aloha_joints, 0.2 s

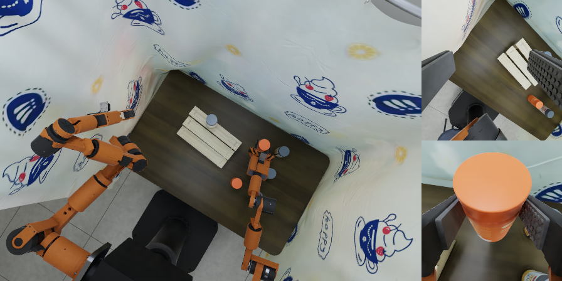R joints 133 -89 -110 -77 7 69 11, 676 -145 212, 75 14 -65, 18 -98 -1, 50. L joints 2 104 62 102 74 -146 -153, 460 371 533, 31 2 -95, 63 -76 18, 73. Camera 457 7 1520, 9 5 -100, 51 -86 0
[0.029, 1.823, 1.086, 1.777, 1.292, -2.555, -2.677, 1.00, 2.325, -1.551, -1.917, -1.346, 0.118, 1.196, 0.192, 0.69]

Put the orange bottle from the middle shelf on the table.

[0.029, 1.823, 1.086, 1.777, 1.292, -2.555, -2.677, 1.00, 2.277, -1.560, -1.923, -1.223, 0.094, 1.035, 0.189, 0.53]
